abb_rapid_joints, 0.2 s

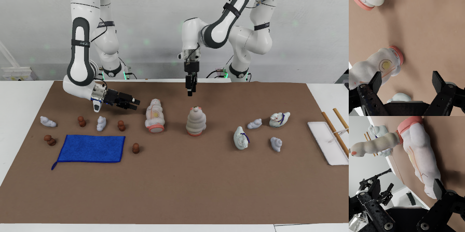R joints -56 -10 55 -152 87 104 -37, 404 -199 108, 9 93 -37, -35 -32 -88, 88. L joints -44 -17 -16 -147 41 141 24, 350 71 138, 55 5 -83, -80 33 -51, 84. Camera 1036 -40 875, -59 2 -80, 1 100 2
T_ROB_R: MoveAbsJ [-56.4,-10.2,55.0,-151.9,86.9,103.8,-36.5], vmax, fine, tool0;
T_ROB_R: g_MoveTo 87.6;
T_ROB_L: MoveAbsJ [-44.0,-17.4,-16.4,-146.7,41.5,141.4,23.6], vmax, fine, tool0;
T_ROB_L: g_MoveTo 83.6;

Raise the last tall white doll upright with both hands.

T_ROB_R: MoveAbsJ [-56.3,-9.6,55.0,-152.4,87.5,104.2,-37.2], vmax, fine, tool0;
T_ROB_R: g_MoveTo 87.8;
T_ROB_L: MoveAbsJ [-45.4,-8.2,-21.0,-139.1,48.2,136.5,27.8], vmax, fine, tool0;
T_ROB_L: g_MoveTo 83.2;
